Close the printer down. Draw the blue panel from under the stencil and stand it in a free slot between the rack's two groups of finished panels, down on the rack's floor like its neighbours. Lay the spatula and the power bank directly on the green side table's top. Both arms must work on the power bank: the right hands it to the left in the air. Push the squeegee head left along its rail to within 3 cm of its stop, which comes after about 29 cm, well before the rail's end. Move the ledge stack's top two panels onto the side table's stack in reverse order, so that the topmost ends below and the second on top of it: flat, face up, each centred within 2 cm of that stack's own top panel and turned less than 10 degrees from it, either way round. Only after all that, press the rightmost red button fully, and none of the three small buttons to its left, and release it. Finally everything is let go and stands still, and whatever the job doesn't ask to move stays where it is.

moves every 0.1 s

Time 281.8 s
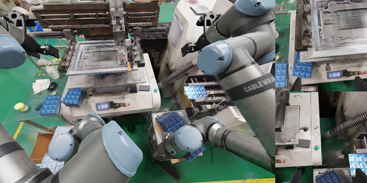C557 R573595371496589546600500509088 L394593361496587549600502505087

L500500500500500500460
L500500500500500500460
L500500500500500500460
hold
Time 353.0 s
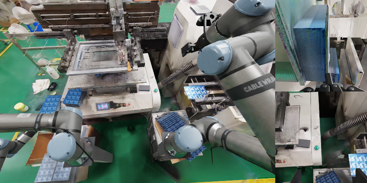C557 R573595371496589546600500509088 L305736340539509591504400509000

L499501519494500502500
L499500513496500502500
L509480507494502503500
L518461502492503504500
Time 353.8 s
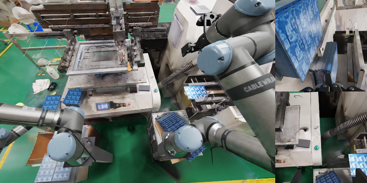C557 R573595371496589546600500509088 L314721347544529585513404525000

L550451521481509510500
L536466515486507507500
L526477510490505505500
L515487506494503503500
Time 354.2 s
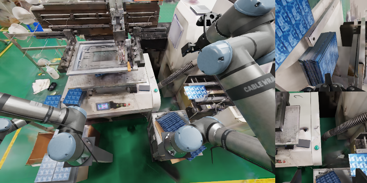C557 R573595371496589546600500509088 L323712351547542578521409536000

L508494503497501502500
L504497502
L502499501
hold
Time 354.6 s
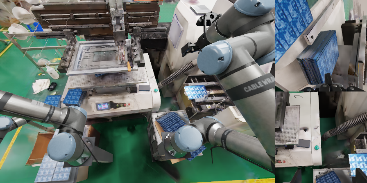C557 R573595371496589546600500509088 L325711351547544577523410538000

hold
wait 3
R499500502
R495499506501497500500
R489498514502494499500
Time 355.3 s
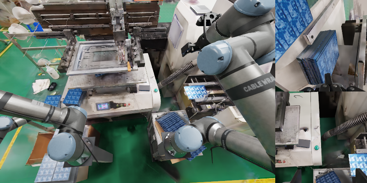C557 R573595372495589546600500510088 L325711351547544577523410538000

R482497523504489499500
R474496533506484498500
R466494543508480497500
R459494551511476496500
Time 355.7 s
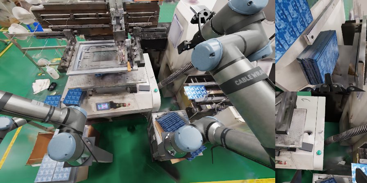C557 R568595379491587549598498521088 L325711351547544577523410538000

R452493559513472495500
R446494564515468494500
R441494569517465493500
R436495571520463491500
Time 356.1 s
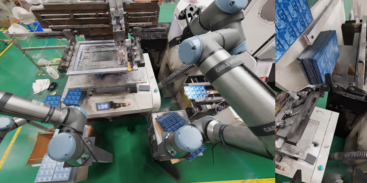C557 R555593394482581555589490544088 L325711351547544577523410538000

R433496573522462490500
R430498573525461489500
R428500572527460487500
R427502569529460486500
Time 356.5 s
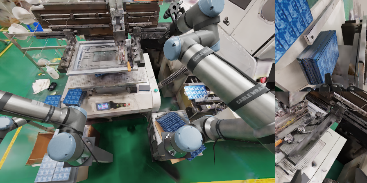C557 R539593412469572563569471567088 L325711351547544577523410538000

R427504566531460485500
R427506561533461484500
R429509556534462484500
R431511550535464483500
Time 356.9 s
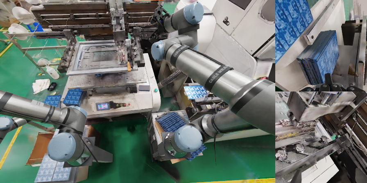C557 R521594427456559568540445574088 L325711351547544577523410538000

R434513544536466483500
R438514538536468483500
R442516532536470483500
R447517527535473484500
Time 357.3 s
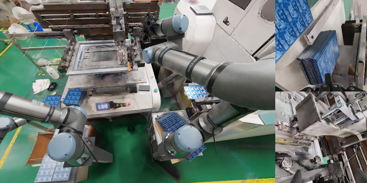C557 R506598437444546569511421561088 L325711351547544577523410538000

R452517522534476485500
R457517517532479486500
R462516512529482488500
R468515509526484489500
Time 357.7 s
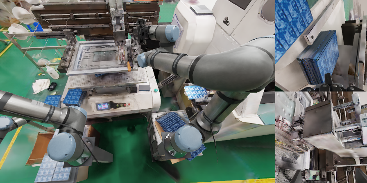C557 R496602441436534569492408538088 L325711351547544577523410538000

R474513506522487491500
R479511504518490493500
R485508502513493495500
R490505501509495497500
